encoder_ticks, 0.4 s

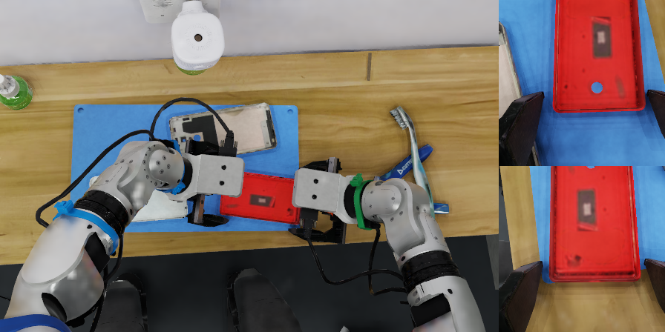R joints -26 -34 27 33 -7 -4 59, 245 -116 14, 6 62 -78, 99 -11 -1, 79. L joints -55 13 -60 60 -5 -8 -51, 259 -11 14, -8 -62 -78, -99 10 1, 79. Camera 144 9 864, 18 -6 -98, 1 -100 6
1753,1656,2359,2424,1972,2005,2719,79,1418,2193,1361,2728,1995,1959,1463,79

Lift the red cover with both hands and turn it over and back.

1754,1657,2361,2428,1972,2001,2712,37,1422,2199,1351,2706,1999,1971,1471,38
